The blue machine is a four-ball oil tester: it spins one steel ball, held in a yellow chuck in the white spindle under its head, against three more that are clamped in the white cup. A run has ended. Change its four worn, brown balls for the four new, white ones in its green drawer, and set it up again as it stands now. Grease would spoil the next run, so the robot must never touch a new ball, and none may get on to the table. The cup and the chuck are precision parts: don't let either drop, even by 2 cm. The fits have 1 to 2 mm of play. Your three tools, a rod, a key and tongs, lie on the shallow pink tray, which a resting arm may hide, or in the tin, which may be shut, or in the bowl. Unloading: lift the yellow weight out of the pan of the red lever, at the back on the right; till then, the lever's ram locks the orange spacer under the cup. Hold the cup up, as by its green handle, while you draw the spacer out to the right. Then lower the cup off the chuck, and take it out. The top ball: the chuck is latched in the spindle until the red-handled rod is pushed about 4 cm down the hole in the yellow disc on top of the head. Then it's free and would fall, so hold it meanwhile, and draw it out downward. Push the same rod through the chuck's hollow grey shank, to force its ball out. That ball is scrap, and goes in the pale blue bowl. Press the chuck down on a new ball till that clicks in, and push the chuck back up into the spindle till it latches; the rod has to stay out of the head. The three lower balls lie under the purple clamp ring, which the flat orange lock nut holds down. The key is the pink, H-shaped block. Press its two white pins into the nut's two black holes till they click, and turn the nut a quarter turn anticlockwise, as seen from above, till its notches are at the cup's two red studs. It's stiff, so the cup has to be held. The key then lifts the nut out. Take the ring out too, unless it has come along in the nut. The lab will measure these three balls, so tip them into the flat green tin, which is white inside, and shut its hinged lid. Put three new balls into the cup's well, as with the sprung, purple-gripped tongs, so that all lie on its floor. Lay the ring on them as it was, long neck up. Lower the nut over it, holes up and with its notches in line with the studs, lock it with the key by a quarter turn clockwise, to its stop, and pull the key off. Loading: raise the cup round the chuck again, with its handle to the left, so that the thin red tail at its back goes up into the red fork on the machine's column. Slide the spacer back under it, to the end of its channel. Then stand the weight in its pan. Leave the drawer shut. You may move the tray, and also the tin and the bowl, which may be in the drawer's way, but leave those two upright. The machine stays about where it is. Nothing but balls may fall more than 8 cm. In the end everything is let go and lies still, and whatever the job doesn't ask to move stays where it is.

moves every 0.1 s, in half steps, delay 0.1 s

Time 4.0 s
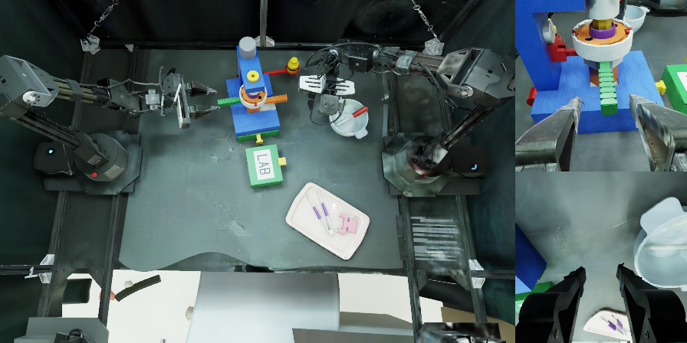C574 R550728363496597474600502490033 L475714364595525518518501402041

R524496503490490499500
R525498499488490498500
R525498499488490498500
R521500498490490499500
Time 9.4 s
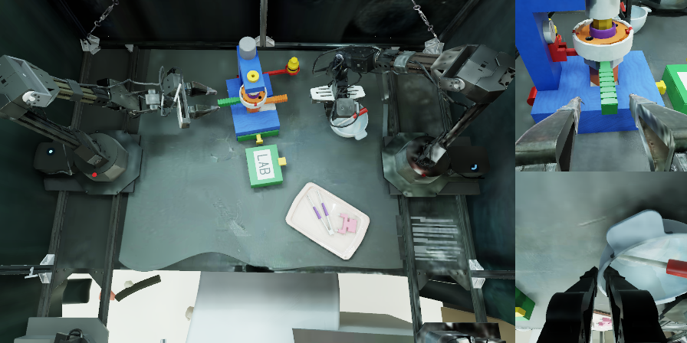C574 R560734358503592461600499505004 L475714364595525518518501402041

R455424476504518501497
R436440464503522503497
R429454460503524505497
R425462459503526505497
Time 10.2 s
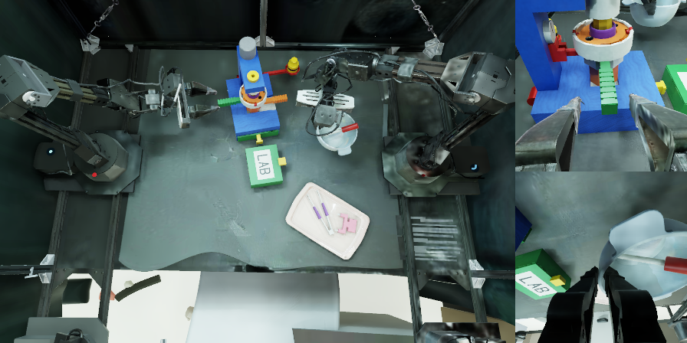C574 R545723345496592462598496480004 L475714364595525518518501402041

R440472470502518507497
R440474470502520507497
R433476465503524505497
R423476456501528504497
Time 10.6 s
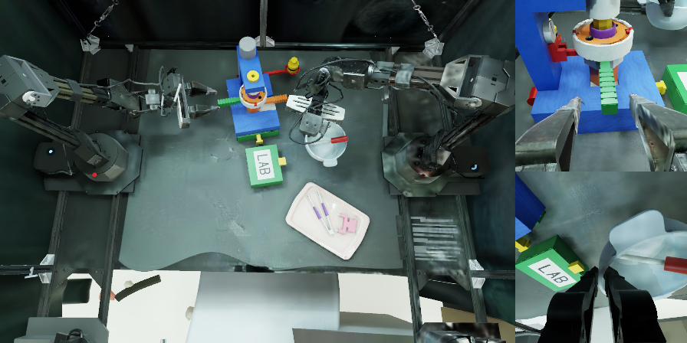C574 R536720338490593463594497467004 L475714364595525518518501402041

R439480467501520504497
R438482469500520506497
R431482467501526504497
R421480456500528506497
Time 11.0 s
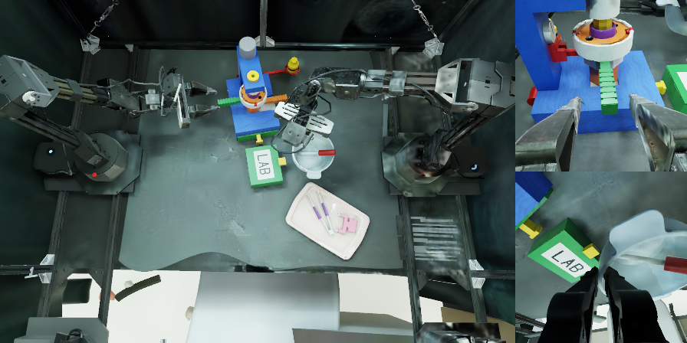C574 R526718330485593466588497452004 L475714364595525518518501402041

R439482465501520504497
R439484467502520507497
R431484467502524507497
R421484457502528507497
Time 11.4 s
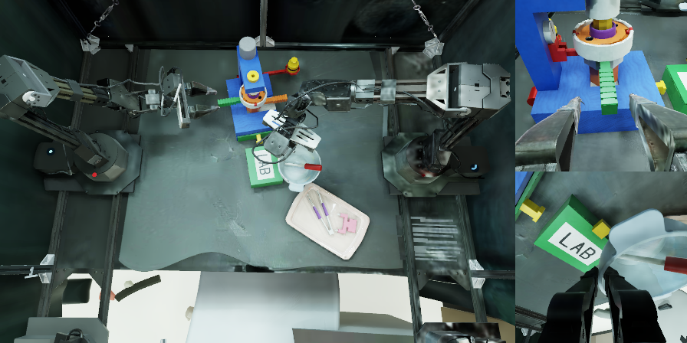C574 R517718322480593469580497441004 L475714364595525518518501402041

R437482466502518507497
R437484466500520506497
R429484464500526506497
R419486457500528506497
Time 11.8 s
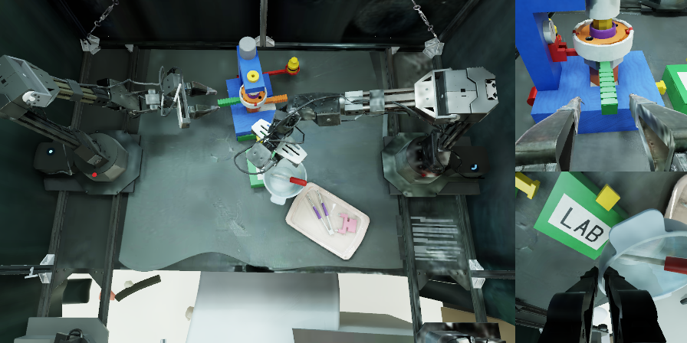C574 R507718315477593472571497430004 L475714364595525518518501402041

R436484464500518506497
R437484466502518507497
R429484464502526509497
R420486455502528509497
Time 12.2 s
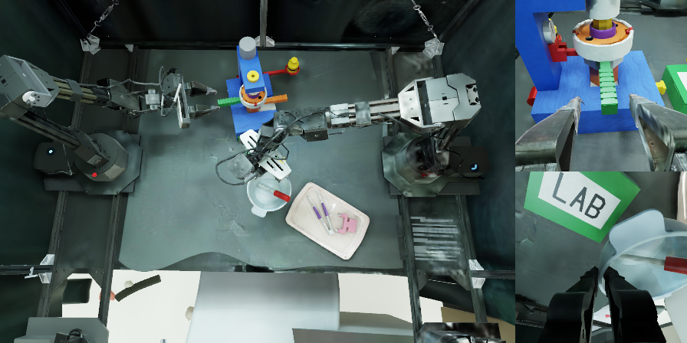C574 R498719308474594476561497421004 L475714364595525518518501402041

R436482464502518509497
R435482466502518509497
R429486464500524508497
R420486453500528508497
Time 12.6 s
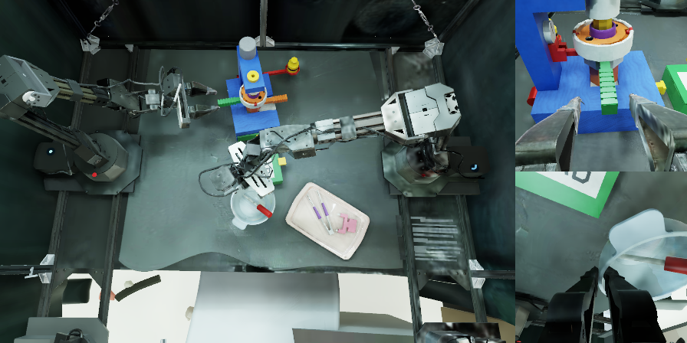C574 R490720301472594480551497414004 L475714364595525518518501402041

R438484463500520508497
R438484463500518508497
R430484460499524510497
R423486456500528508497
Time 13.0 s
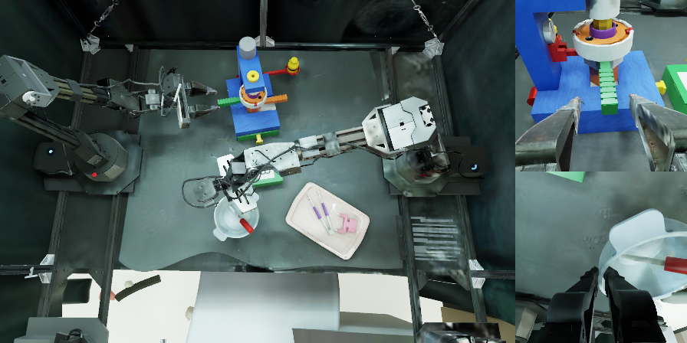C574 R481723294469594484539497408004 L475714364595525518518501402041

R441480466499518510497
R441482466501518511497
R435480466501522511497
R442482470500520508497
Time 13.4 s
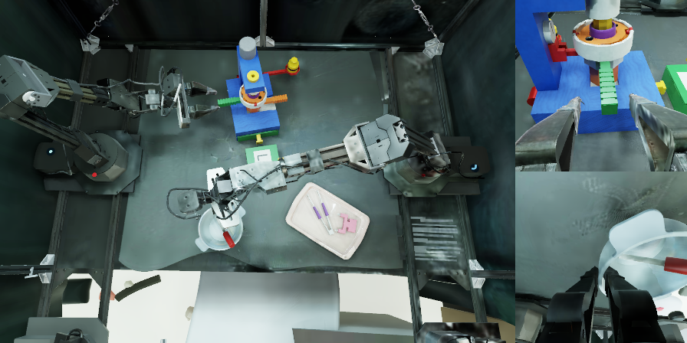C574 R472726287468594489526498404004 L475714364595525518518501402041

R456488474500514508497
R463490483499510510497
R467490490499508510497
R474488496499506510497
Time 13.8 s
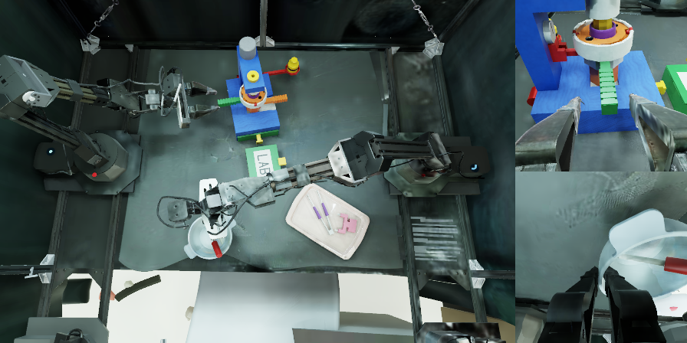C574 R466731282467594493519499402004 L475714364595525518518501402041

R481484501499504510497
R482482499497502510497
R484484499497502510497
R487490500498502508497
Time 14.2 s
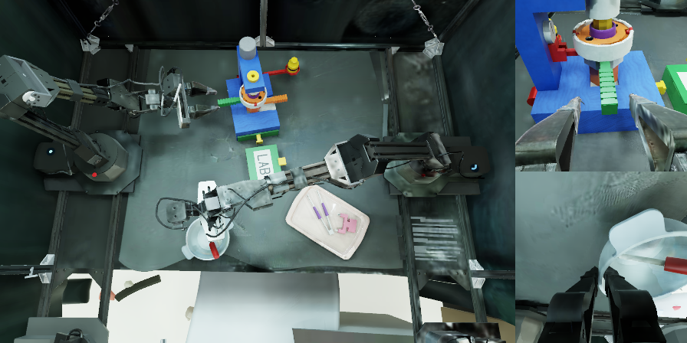C574 R465733282466594493518499402004 L475714364595525518518501402041

R489488503498502508497
R489490503498502508497
R489482503500502508497
R489478503500502506497
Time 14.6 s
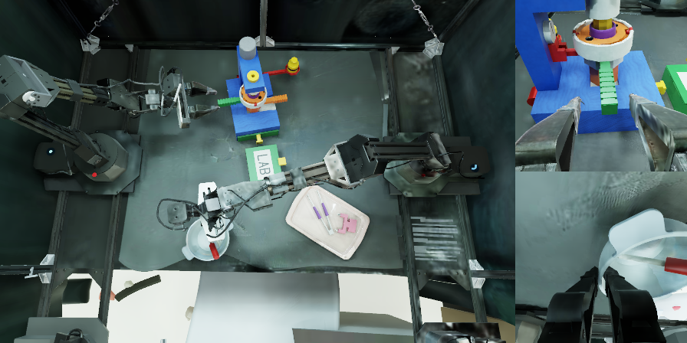C574 R465735281466594492518499402004 L475714364595525518518501402041

R491476503500502506497
R491476503500502506497
R491476503500502506497
R491476503500502506497
R491478503
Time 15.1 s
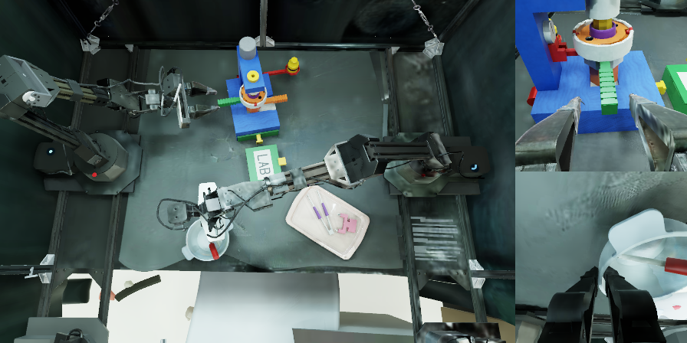C574 R465735281466594493517499402004 L475714364595525518518501402041

R491480503
R493480504
R493480504
R494482505
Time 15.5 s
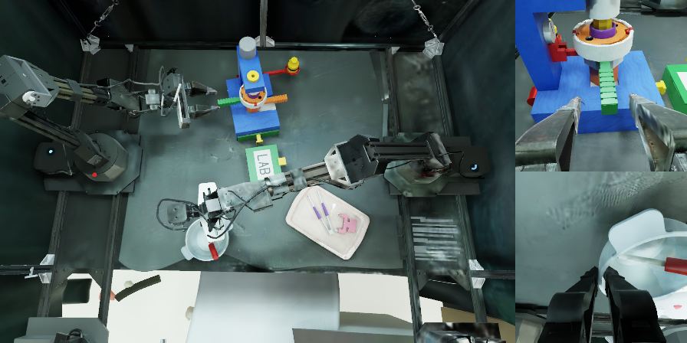C574 R464735281465593493517499401004 L475714364595525518518501402041

R495486503
R495484503
R496488501
R498490499
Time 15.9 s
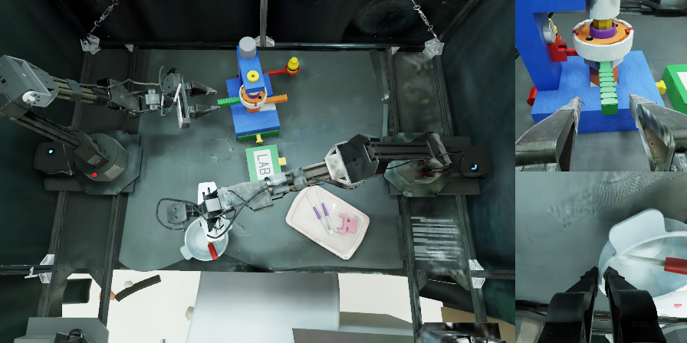C574 R464734281464593493517499401004 L475714364595525518518501402041

R499496502
hold
hold
hold
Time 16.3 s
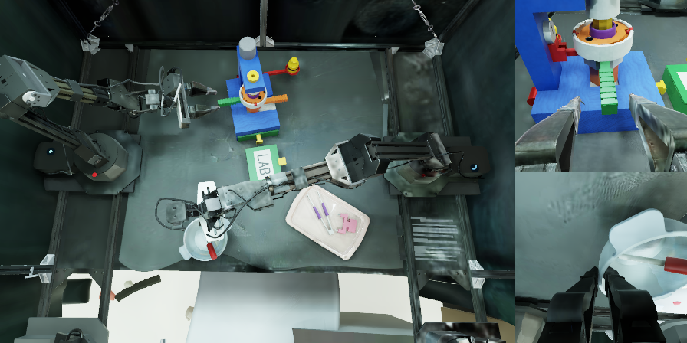C574 R464733282463593493517499401004 L475714364595525518518501402041

hold
hold
hold
hold
R501504502
R501504502
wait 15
R498506506497498495497
R498510508496498493497
R495516511496498493497
R496528513496498493497
R497534511497498491497
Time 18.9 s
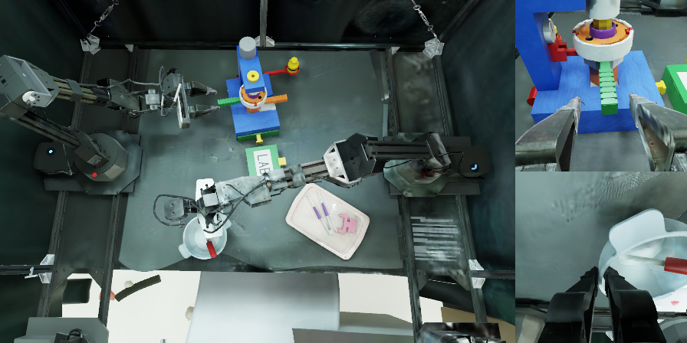C574 R463732283466593490518496402004 L475714364595525518518501402041

R497532510497498491497
R499534504498498493497
R500534500
R500530500
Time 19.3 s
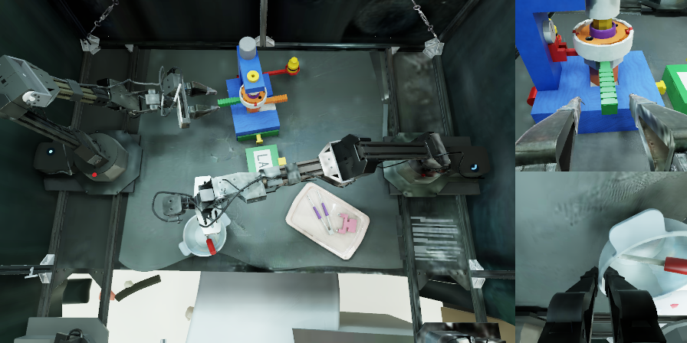C574 R463734284468594488518493402004 L475714364595525518518501402041

R501528498
R502528499
R502528499
R501528502
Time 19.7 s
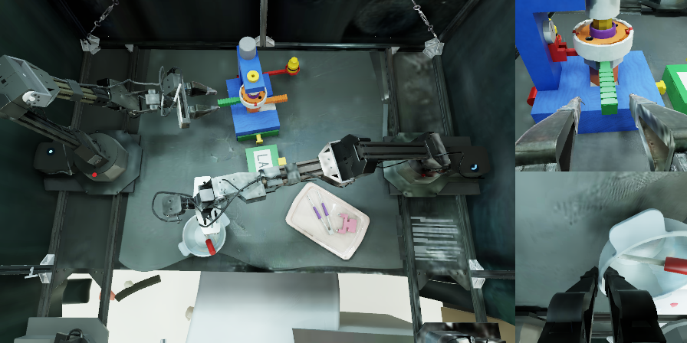C574 R463734284468594488518493402004 L475714364595525518518501402041

R501520498
R499516502501500498527
R500508500501500498527
R501508502501500498519
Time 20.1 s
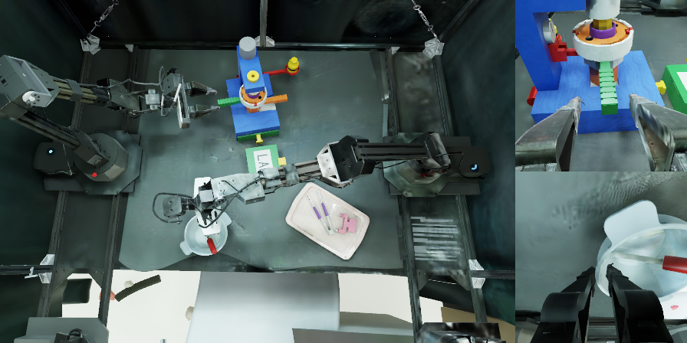C574 R463737284470594488518493402026 L475714364595525518518501402041

hold
hold
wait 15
R513460504499498502500
R527418506498496501500
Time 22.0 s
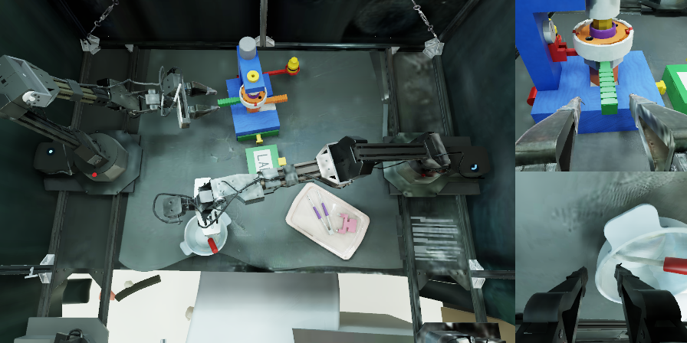C574 R464738284472595488519493402029 L475714364595525518518501402041

R528410496488484507500
R525424487479474508500
R526452483472472510500
R529460481469472512500
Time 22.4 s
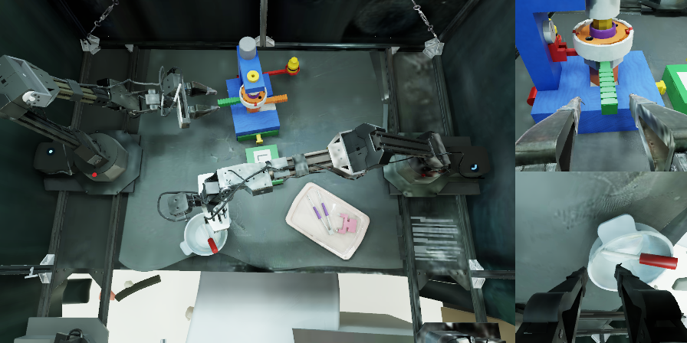C574 R470728283472593475533485407029 L475714364595525518518501402041

R530450482465476519505
R534446485464478523505
R536444498464486529505
R539444508466492531500
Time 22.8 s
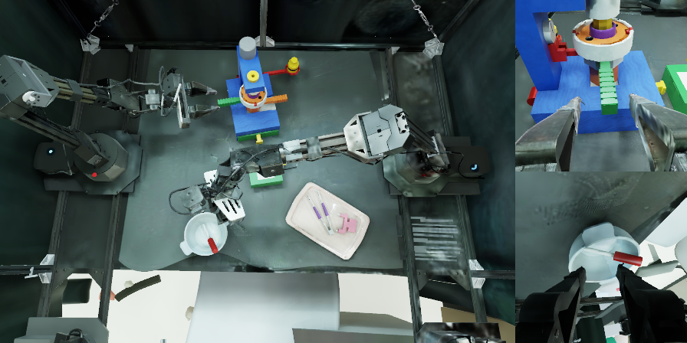C574 R476722280467581452551472418034 L475714364595525518518501402041

R544446528471504535500
R549454544476514537500
R533468537484514525500
R534482541490518518500
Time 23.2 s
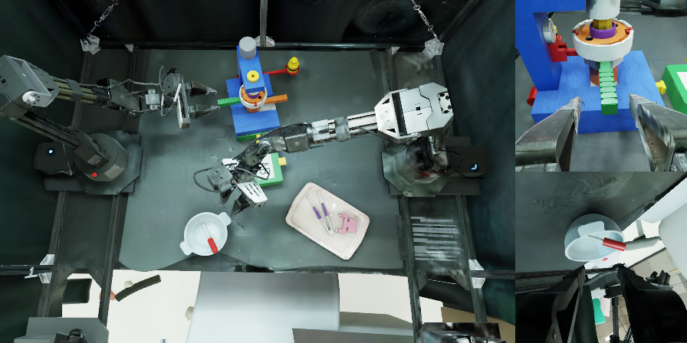C574 R482716286452567443555473421035 L475714364595525518518501402041

R543494546495520515500
R551498559499522518500
R551502566502524513505
R554512564504526507505
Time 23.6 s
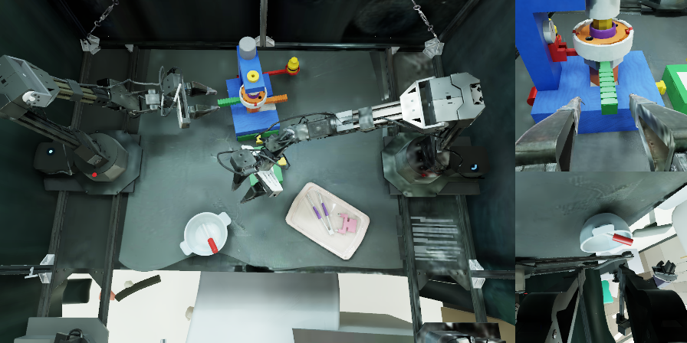C574 R490715297437560450548479415037 L475714364595525518518501402041

R555518560505524506500
R542514542503518503500
R544520540504516499500
R552528543507516498500
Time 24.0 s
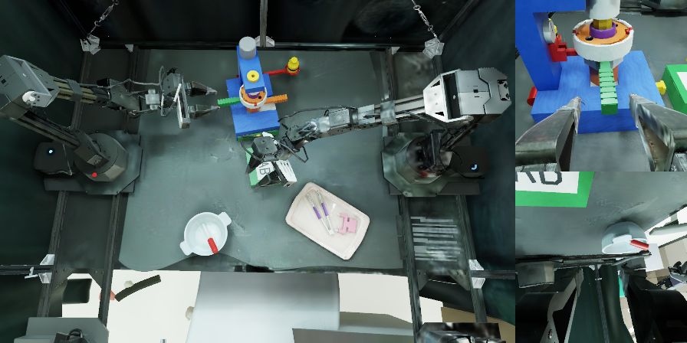C574 R498717306429559461538485409040 L475714364595525518518501402041

R558532551509518498500
R545526539505514497500
R546528535506514495500
R555532533506514493500
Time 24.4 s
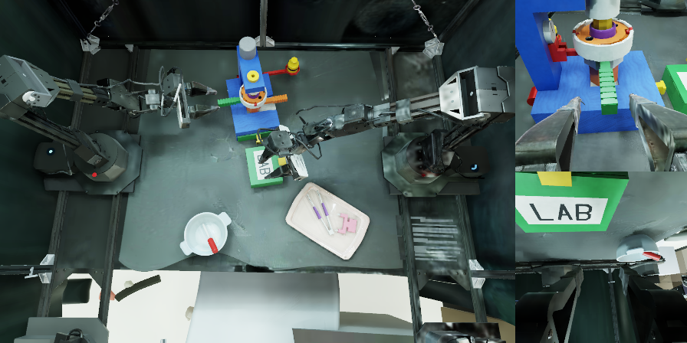C574 R507721314426561471530491405040 L475714364595525518518501402040

R561538539509516492500
R549532531507514492500
R543530523505510491500
R540528518502508492500
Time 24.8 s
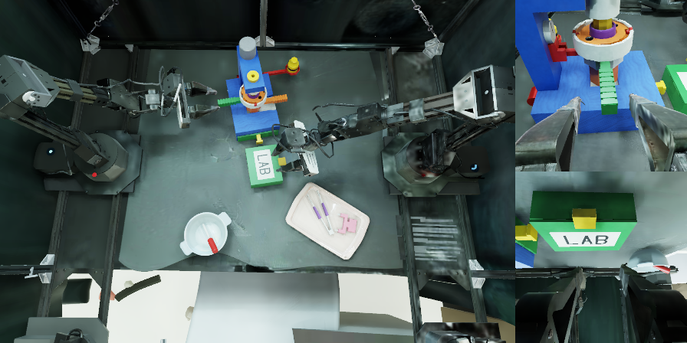C574 R516725320426565481521496402040 L475714364595525518518501402041

R538528518502506492500
R533524514502506492500
R526522510502504494500
R523520507502504494500
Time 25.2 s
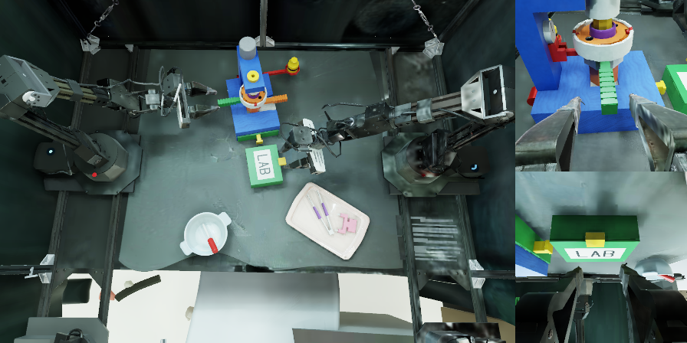C574 R521727323427567486518499402040 L475714364595525518518501402041

R519518506499504496500
R517518505499504496500
R517518505499502496500
R517518505500502494500
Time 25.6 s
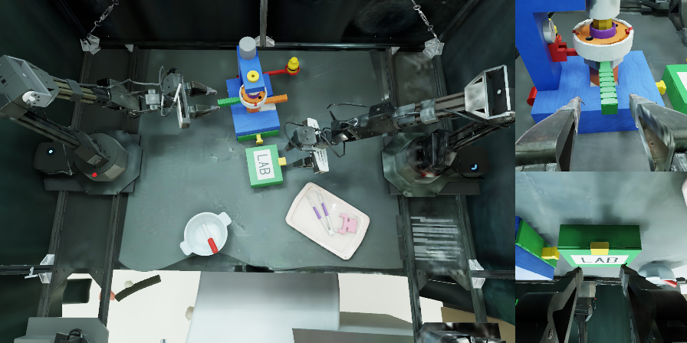C574 R524729325428568489516500401040 L475714364595525518518501402041

R514516502
R511514499
R507514496
R505512497
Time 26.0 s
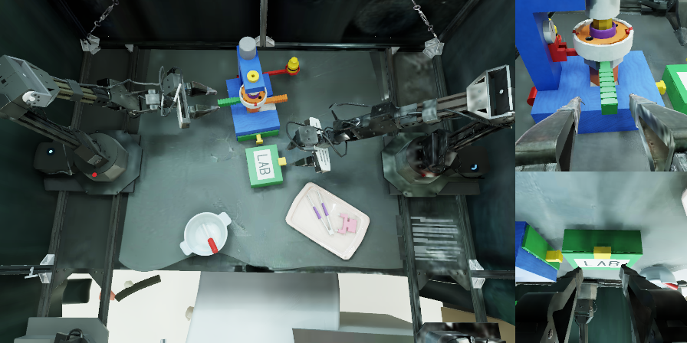C574 R525729326428569489516501401040 L475714364595525518518501402041

R503512497
R505512497
R505512497
R503512497
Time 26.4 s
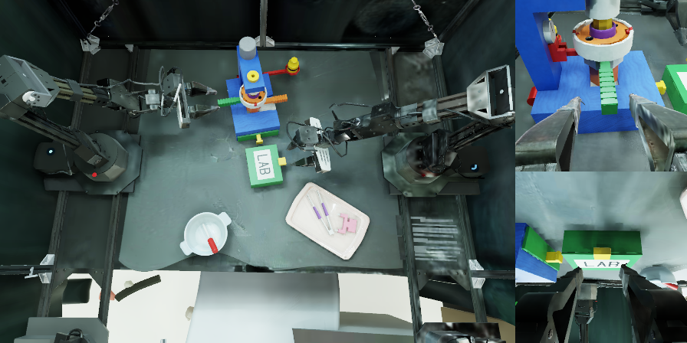C574 R525730325429569489515500401040 L475714364595525518518501402040

R501508498
R500504500
hold
hold
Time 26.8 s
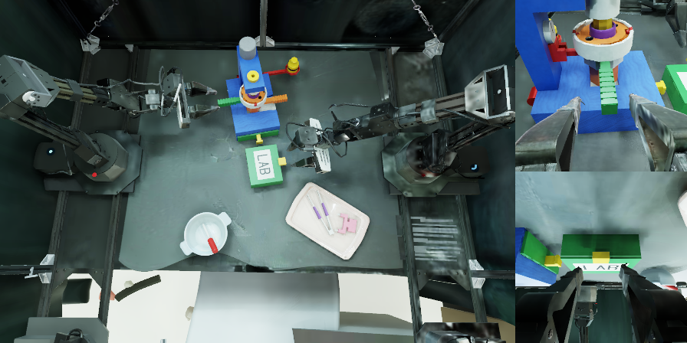C574 R525731325429570489516500401040 L475714364595525518518501402040

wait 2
R494506498499502502500
R489514497
R483518495498504501500
R481516494
R480508490
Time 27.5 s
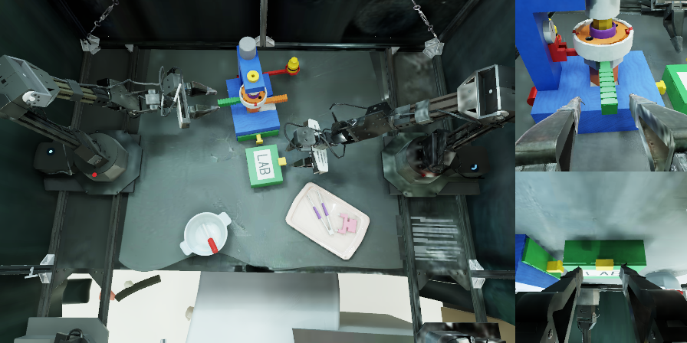C574 R524734326429570490513500401040 L475714364595525518518501402040

R479504487
R477500487
R479500487
R476500489501496504500
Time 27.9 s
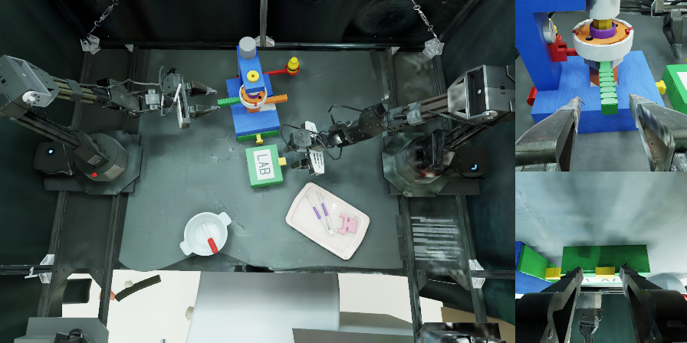C574 R522737326430570491512499401040 L475714364595525518518501402040

R478502489501496504500
R481498488501496504500
R484492489
R487490488
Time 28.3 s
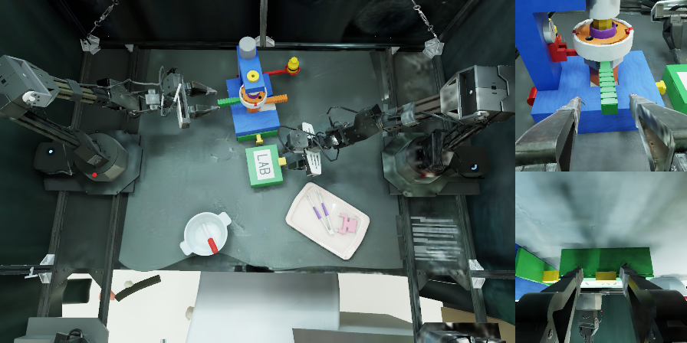C574 R521738326429570491512499401040 L475714364595525518518501402040

R488490490
R489488488501496504500
R488488490501496504500
R492492493
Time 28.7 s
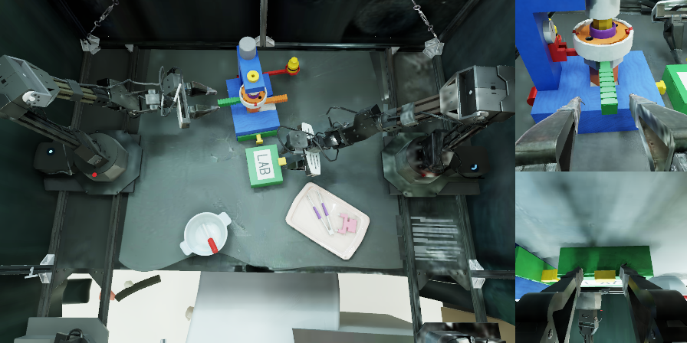C574 R520738325429570490512499401040 L475714364595525518518501402040

R495494496499498502476
R497498497499498502476
R498496499499500502486
R500498500500500500494
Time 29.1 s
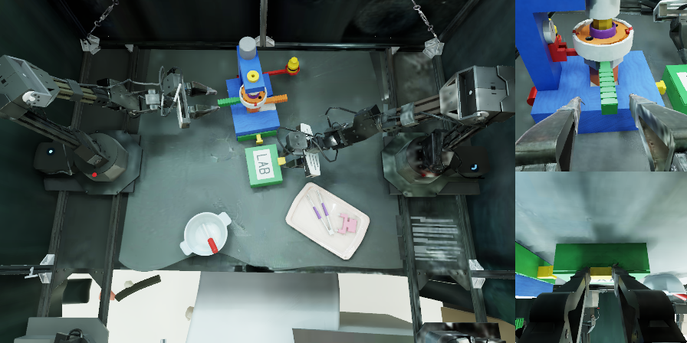C574 R520737325428569490514499401022 L475714364595525518518501402040

R500498500500500500494
R500500500500500500494
R500498500500500500504
hold
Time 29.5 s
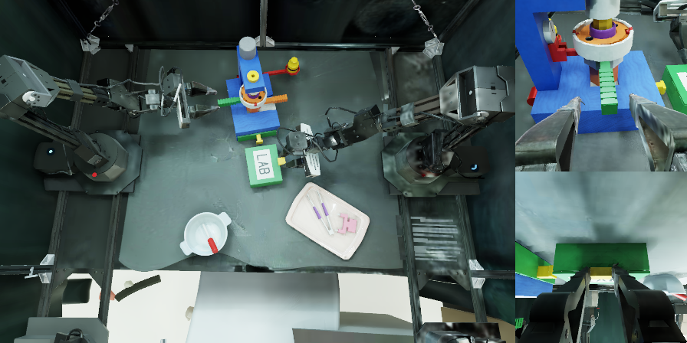C574 R520737325428569490514500401022 L475714364595525518518501402040

hold
hold
hold
R516498509501496498500
R530498519501490496500
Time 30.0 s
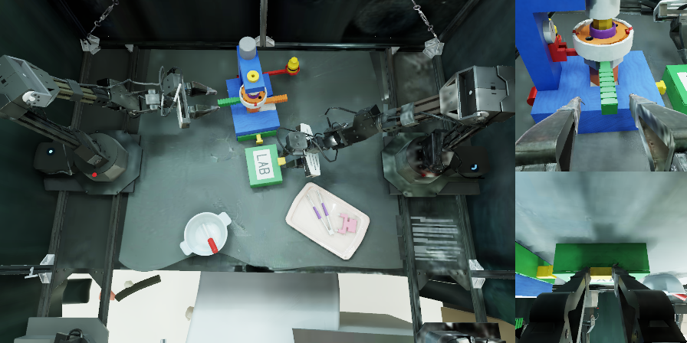C574 R520737324429569489515499401022 L475714364595525518518501402040

R541496531503482497500
R549500538503476497500
R547502537502468499500
R545506537501464498500
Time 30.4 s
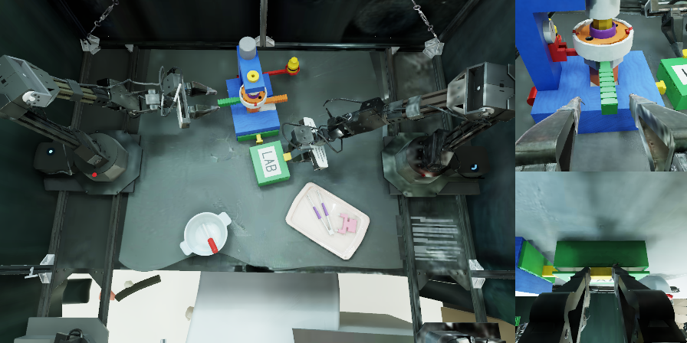C574 R525736329432570479529500404022 L475714364595525518518501402040

R544506534501462498500
R540506533501460496500
R533506535501460498500
R532506533501462498500
